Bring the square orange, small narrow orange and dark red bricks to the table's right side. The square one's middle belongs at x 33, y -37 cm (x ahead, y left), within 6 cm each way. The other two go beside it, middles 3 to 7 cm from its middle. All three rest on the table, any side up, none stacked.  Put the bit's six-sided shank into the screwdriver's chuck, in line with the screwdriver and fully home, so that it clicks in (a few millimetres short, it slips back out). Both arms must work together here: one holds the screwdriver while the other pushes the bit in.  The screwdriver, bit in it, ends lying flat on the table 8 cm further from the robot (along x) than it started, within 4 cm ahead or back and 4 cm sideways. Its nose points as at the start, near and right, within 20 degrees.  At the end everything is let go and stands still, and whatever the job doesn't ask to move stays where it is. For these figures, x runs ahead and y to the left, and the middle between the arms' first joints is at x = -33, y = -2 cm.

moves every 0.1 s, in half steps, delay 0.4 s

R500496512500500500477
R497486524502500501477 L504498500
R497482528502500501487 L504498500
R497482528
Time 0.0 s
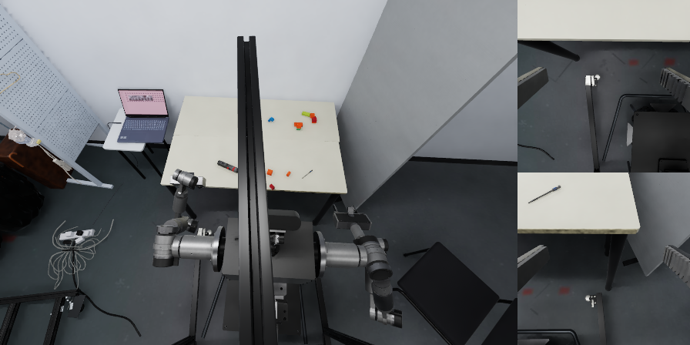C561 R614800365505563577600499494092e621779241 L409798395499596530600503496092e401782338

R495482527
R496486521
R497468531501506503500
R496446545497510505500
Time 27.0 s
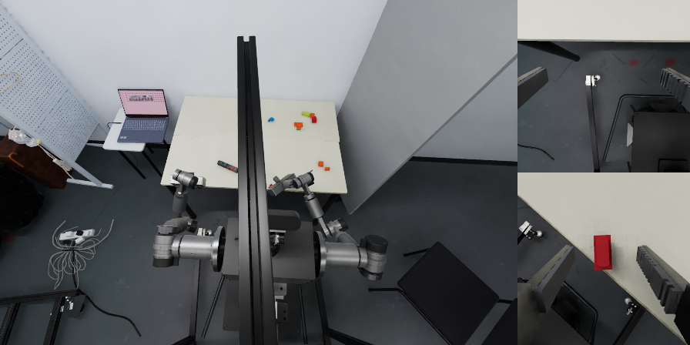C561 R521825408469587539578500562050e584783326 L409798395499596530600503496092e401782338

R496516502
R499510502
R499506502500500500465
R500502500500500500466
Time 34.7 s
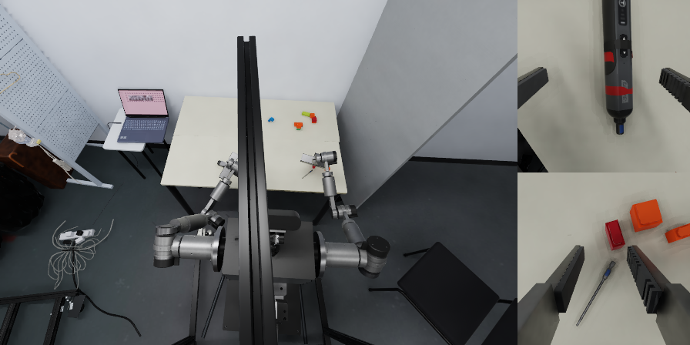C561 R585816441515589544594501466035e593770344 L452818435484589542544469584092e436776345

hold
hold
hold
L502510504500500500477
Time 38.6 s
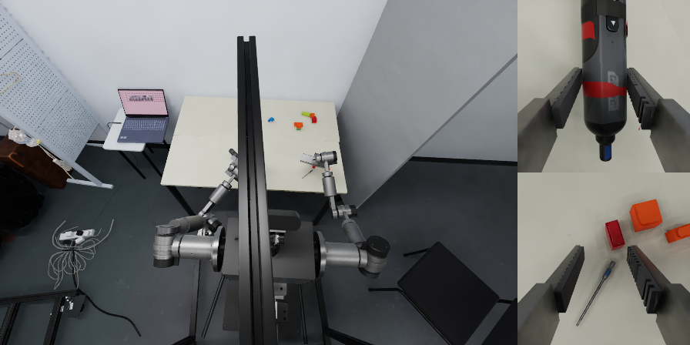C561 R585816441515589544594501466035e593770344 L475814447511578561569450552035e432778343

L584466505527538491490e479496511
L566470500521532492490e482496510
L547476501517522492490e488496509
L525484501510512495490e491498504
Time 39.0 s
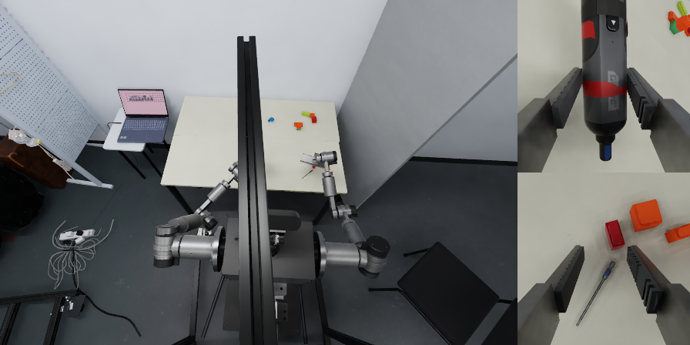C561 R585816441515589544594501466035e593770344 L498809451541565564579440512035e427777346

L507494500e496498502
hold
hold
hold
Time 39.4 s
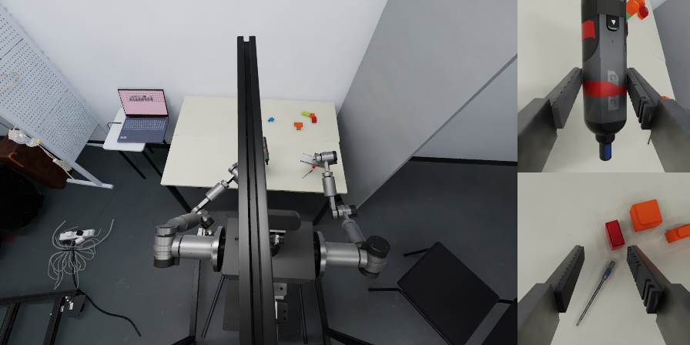C561 R585816441515589544594501466035e593770344 L511804452558553562575435485035e424777348

hold
hold
hold
R498504499498504503500e499498502
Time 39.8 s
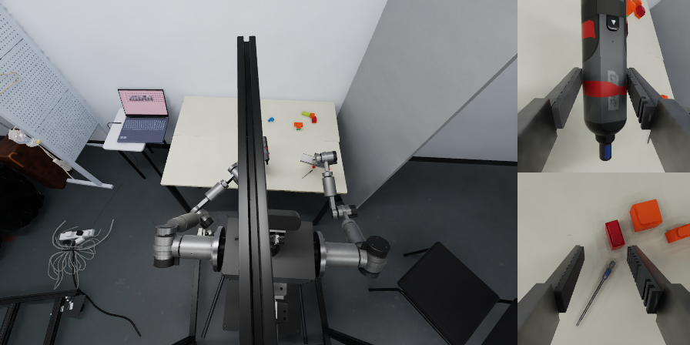C561 R585816441515589544594501466035e593770344 L511804452558552562575436485035e423776348

R495512492496514507500e491494504
R491520485493528512500e481488507
R483526478489538514500e474482512
R478528470487542513500e471478513
R476526466488542512500e472480511
R475522468488538509500e473480509
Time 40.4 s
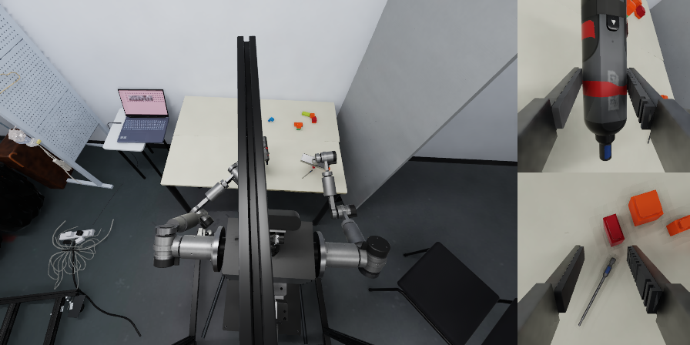C561 R584819440515591540589504455035e591768345 L511804452558552562575436485035e423776348

R479516473490528505500e479482508
R486508484495516504500e487492502
R494504494499506502500e496498500
hold
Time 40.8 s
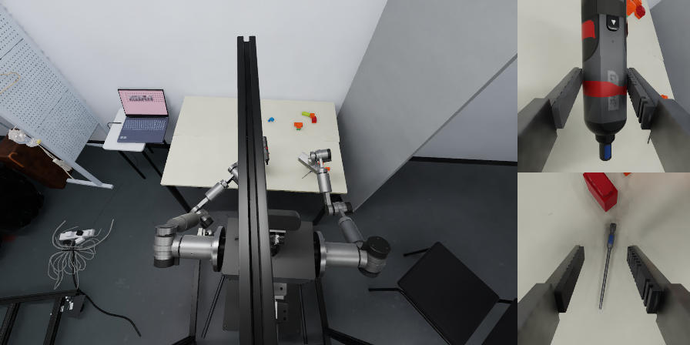C561 R580824434517595527572506431035e587765347 L511804452558552562575436485035e423776348

hold
hold
hold
R499512502500500500492
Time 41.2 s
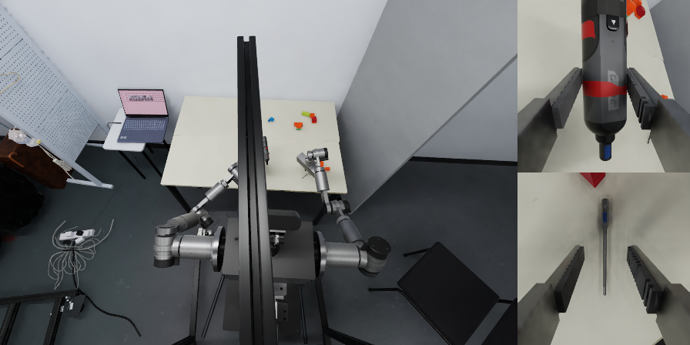C561 R578826431517596522564506424035e584763348 L511804452558552562575436485035e423776348

R501524503500500500493
R501526503
R499516502
R499514502500500500491
R501518503500500500491
R502516501500500500494
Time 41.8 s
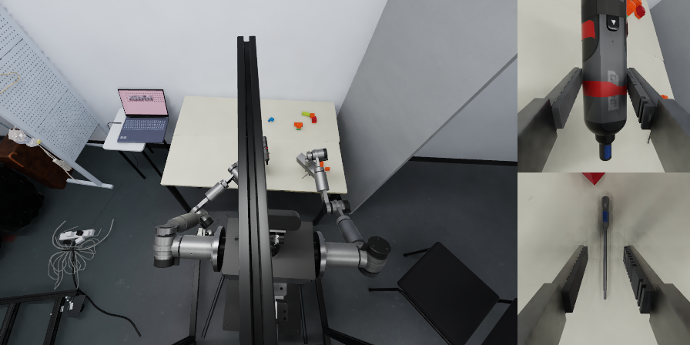C561 R578828431518596522564505424029e584763348 L511804452558552562575436485035e423776348

R502512501
R499506502500502500479
R500502500500500500480
R500500500500500500490
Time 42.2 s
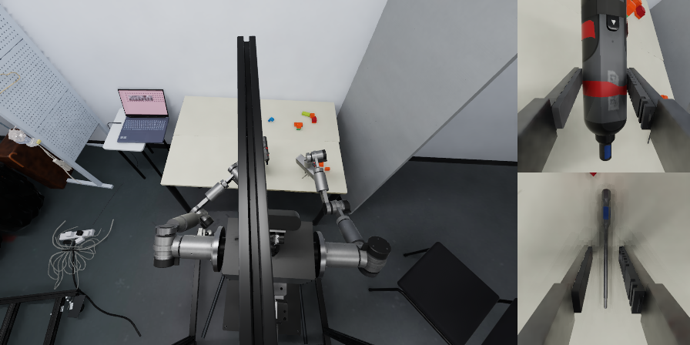C561 R578832432518596522564505424020e584763348 L511804452558552562575436485035e423776348

hold
hold
hold
R500474500
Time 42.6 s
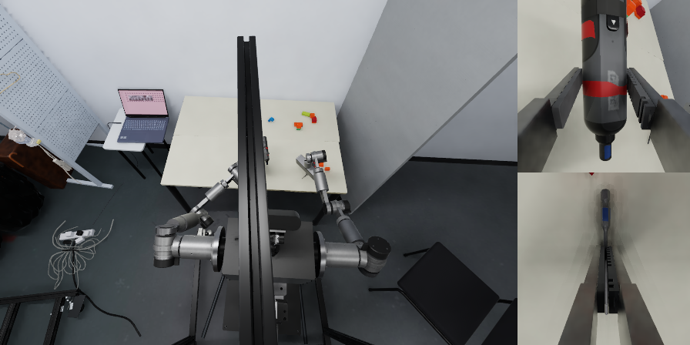C561 R578833432518596522564505423002e584763348 L511804452558552562575436485035e423776348

R500450500
R488446500507486507498
R478446498513472513498
R468456492515470514498e496544460
R459462491517470515498e491538461
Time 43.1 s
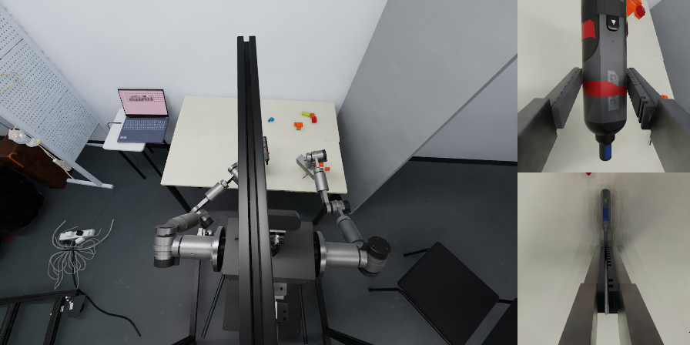C561 R578829431518596521563505423002e584764347 L511804452558552562575436485035e423776348

R475480494509484508498
R495498497
hold
hold
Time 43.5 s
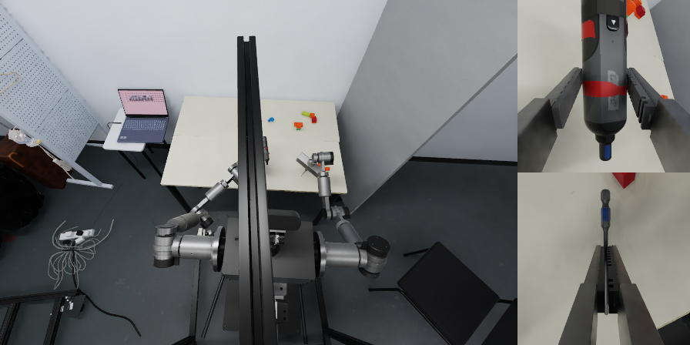C561 R572818432504594534577519438002e584769343 L511804452558552562575436485035e423776348

R491502499501496503498e499502497
R465510500503484507498e498508492
R436516498505470510498e496514483
R411518492509458515498e495520478
R391514487513452520498e494524471
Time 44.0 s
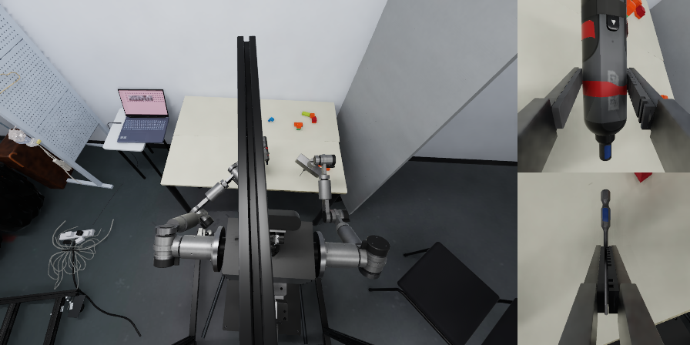C561 R570817431500593536579522443002e584772340 L511804452558552562575436485035e423776348

R381508480516450524498e492526467
R380498478522450525498e493526463
R385488476525456527498e494526461
R395478476525462525498e493522463
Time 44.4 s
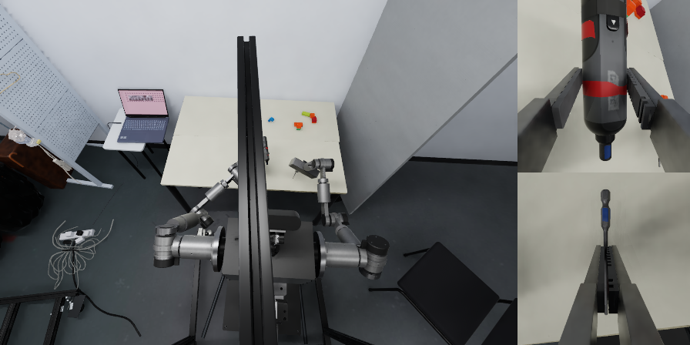C561 R551820429478589539589535471002e583776335 L511804452558552562575436485035e423776348

R413472477526468523498e492518467
R432472481522476521498e493516470
R453478485517484515498e495512478
R475486491509492508498e498506487
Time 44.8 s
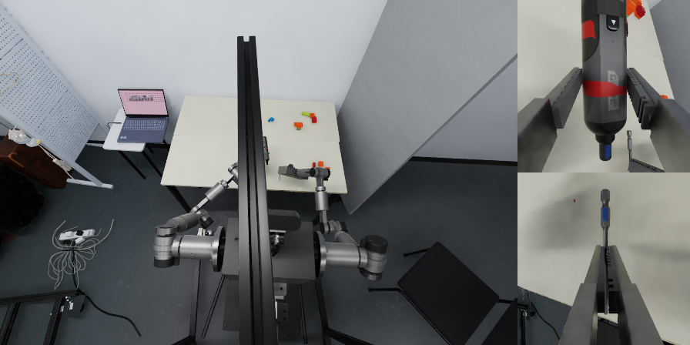C561 R529819425451577541585552506002e582781328 L511804452558552562575436485035e423776348

R490496496e500502496
R497498501
hold
hold
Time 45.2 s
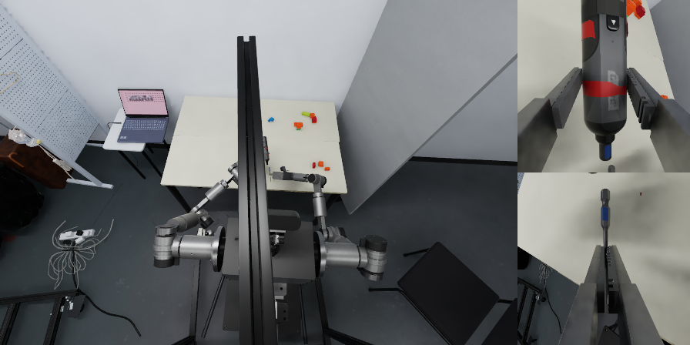C561 R516814421435563542575559528002e581784322 L511804452558552562575436485035e423776348

hold
R499500502
R498500503
R496500502
R495500504502498501498
R495500504
R497498505
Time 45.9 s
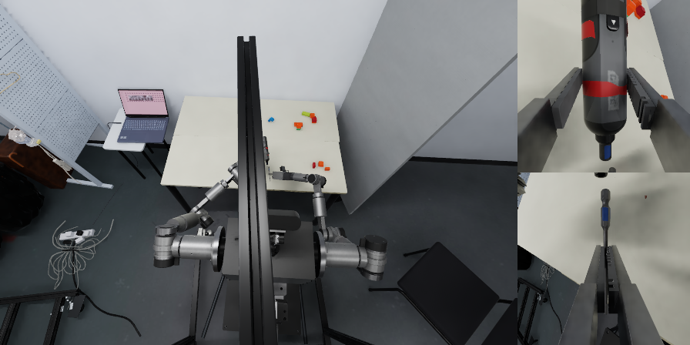C561 R515813422434562542575560529002e581784322 L511804452558552562575436485035e423776348

R497498505
R497498505501500498498
R495498504
R498500503
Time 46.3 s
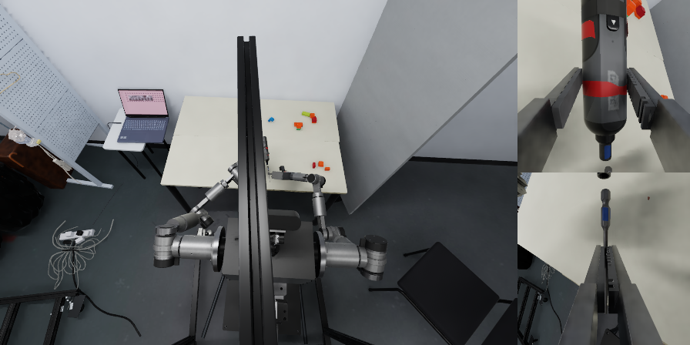C561 R514813422433562542574560530002e580783323 L511804452558552562575436485035e423776348

hold
hold
hold
hold
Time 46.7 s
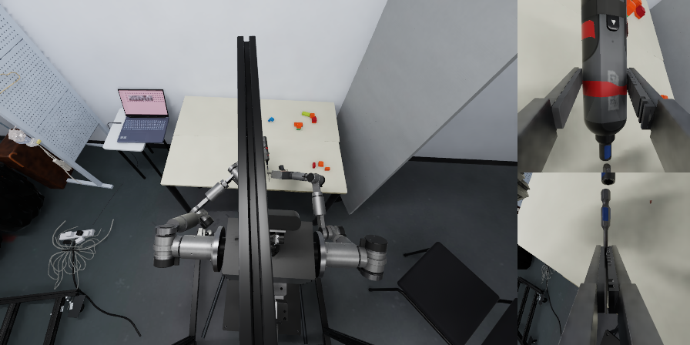C561 R513813423434562542574560530002e580783324 L511804452558552562575436485035e423776348

R501500503
R502500504
R503502502
R505502503
R504500505
R504500505
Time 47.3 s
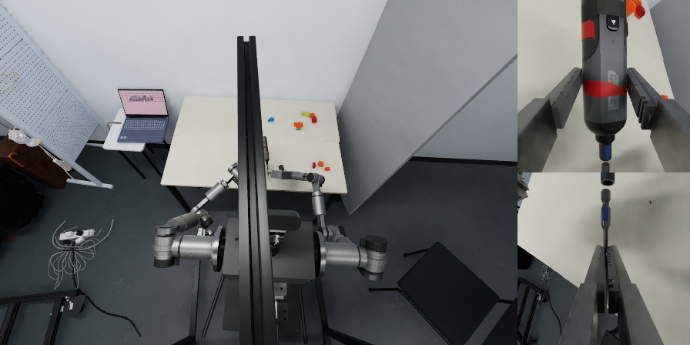C561 R513813423434562542574560530002e580783324 L511804452558552562575436485035e423776348

hold
hold
hold
hold
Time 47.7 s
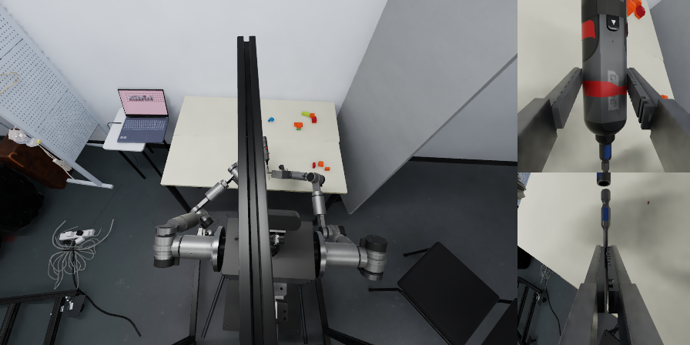C561 R514813424434562542575559530002e580783324 L511804452558552562575436485035e423776348

R498500499
R496498500
R496498500
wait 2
R499498502
R500498504
R499498506
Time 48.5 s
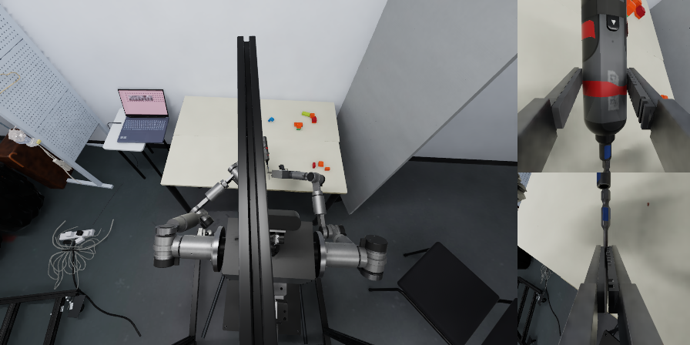C561 R514813424434562542575559530002e580782325 L511804452558552562575436485035e423776348

R499498506
R500498504
R500498504
R499496506
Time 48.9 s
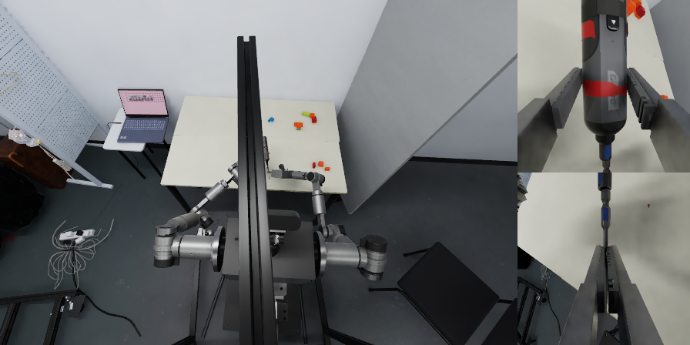C561 R514813425434562542575559531002e580782325 L511804452558552562575436485035e423776348

R500498504
R500498504
R499498506
R500498507
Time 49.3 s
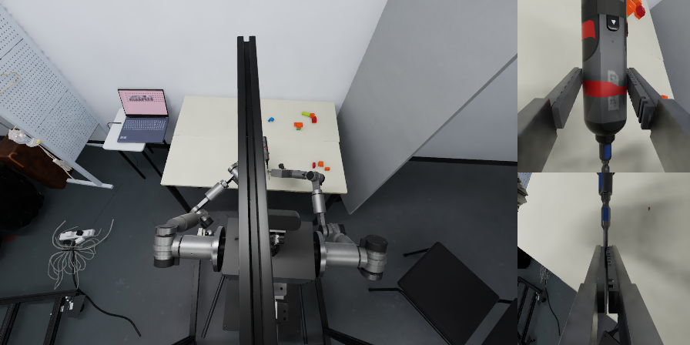C561 R513812426434562542575559531002e580781326 L511804452558552562575435485035e423776348

R500496507
R500496504
R500498504
R499498506
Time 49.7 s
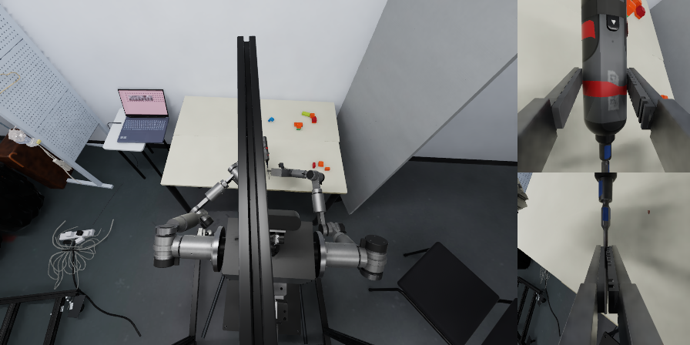C561 R513812427434562542575559531002e580781327 L511804452558552562575435485035e423776348

R499496506
R500498504
R499498506
R500498504
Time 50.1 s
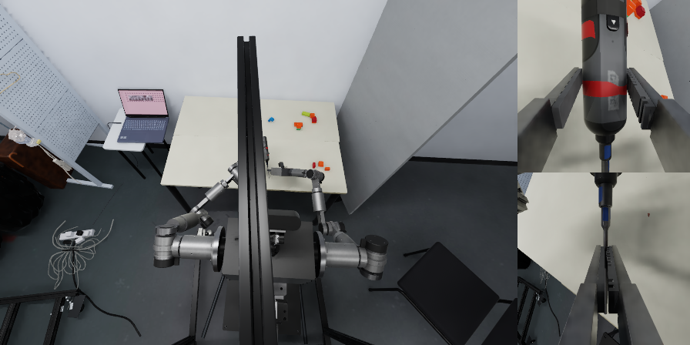C561 R513811428434562542575559531002e580780328 L511804452558552562575436484035e423776348

R500498504
R500496504
R500496507
R500498507
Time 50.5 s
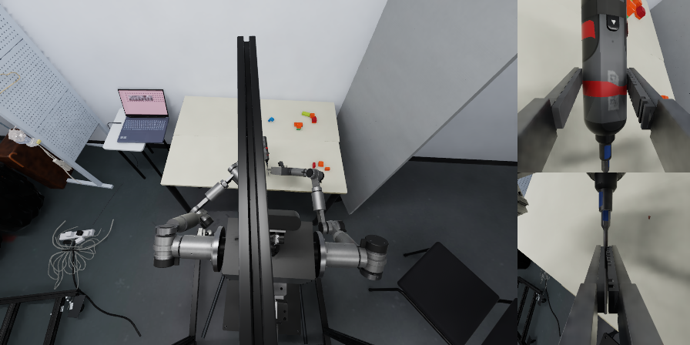C561 R513811428433562542574559531002e580780329 L510803452558552563575436484035e423776348

R500500500
R500500500
hold
hold
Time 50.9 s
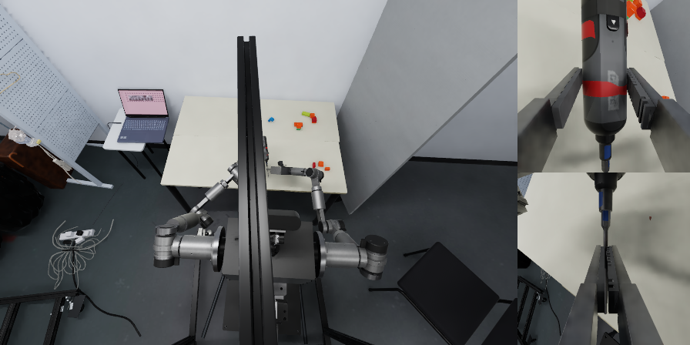C561 R512811429433562541574559531002e580779330 L510803453557552563576436484035e423776348

R501500503500500500520
R501498503500500500520
R500498500500500500512
hold
hold
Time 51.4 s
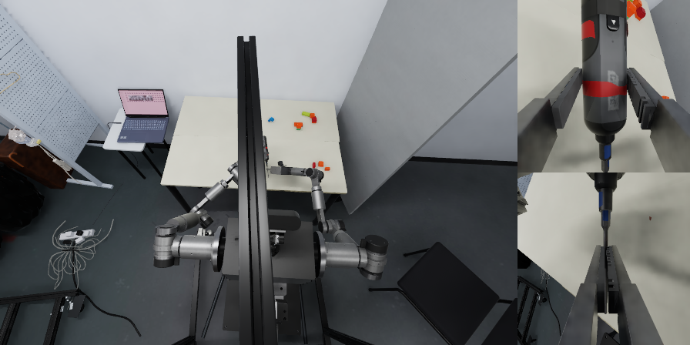C561 R512811429433562542574559531009e580779330 L510804452558552563575436484035e423776348

hold
R511480493500500500508
R523458486500500500508
R535436477500500500519
R544420471500500500516
R528454485501500498507
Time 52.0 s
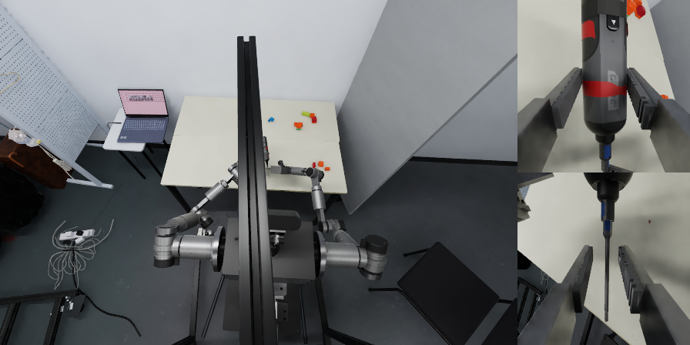C561 R513810429433562542574559531023e580779330 L511804452558552562575436485035e423776348

R507490497
hold
hold
hold
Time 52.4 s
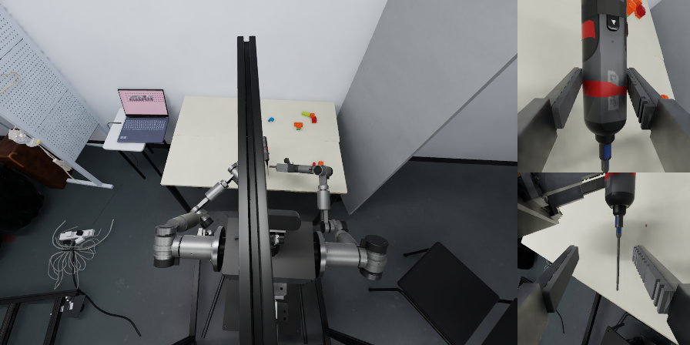C561 R520796425433561543574559531044e583780330 L511804452558552562575436485035e423776348

L492508505497496501490e503498502
L474524515488488504490e506492509
L448542524477476507490e511484516
L423552530470464510490e515478521
L402558529466456514490e518472525
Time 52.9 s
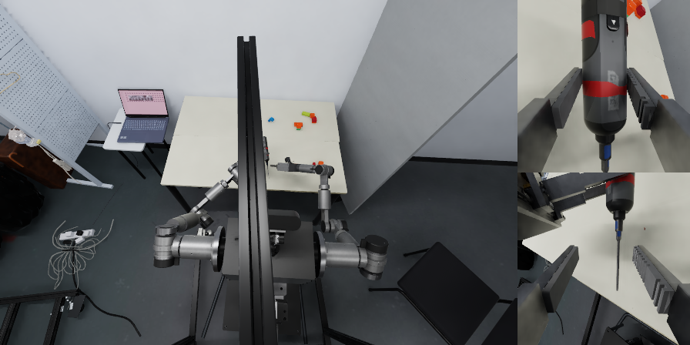C561 R521795426434561543575559531044e583779330 L510804452558553562575436485035e423776348

L389554523466448514490e520468529
L381544514468444513490e519466526
L379532503470442514490e519466526
L387520494475444513490e519466523
